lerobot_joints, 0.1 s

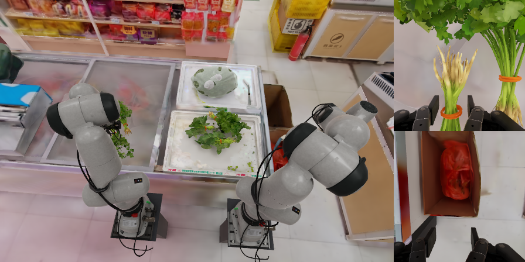R joints -26 -2 -22 -133 -1 131 -47, 335 -670 229, 0 0 -100, 0 -100 0, 54. L joints 17 22 11 -136 -11 157 8, 436 539 45, 0 0 -100, 47 -88 0, 45. Camera -200 -21 1226, 50 2 -86, 7 -100 2
{"right_j1.pos": -25.8, "right_j2.pos": -1.6, "right_j3.pos": -22.1, "right_j4.pos": -133.4, "right_j5.pos": -1.1, "right_j6.pos": 131.3, "right_j7.pos": -47.4, "right_grip.pos": 61, "left_j1.pos": 16.6, "left_j2.pos": 21.9, "left_j3.pos": 11.0, "left_j4.pos": -136.4, "left_j5.pos": -10.8, "left_j6.pos": 157.0, "left_j7.pos": 7.8, "left_grip.pos": 50}

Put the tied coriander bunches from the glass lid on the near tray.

{"right_j1.pos": -25.8, "right_j2.pos": -1.6, "right_j3.pos": -22.1, "right_j4.pos": -133.4, "right_j5.pos": -1.1, "right_j6.pos": 131.3, "right_j7.pos": -47.4, "right_grip.pos": 60, "left_j1.pos": 17.3, "left_j2.pos": 23.0, "left_j3.pos": 10.3, "left_j4.pos": -136.0, "left_j5.pos": -11.6, "left_j6.pos": 157.9, "left_j7.pos": 8.6, "left_grip.pos": 51}
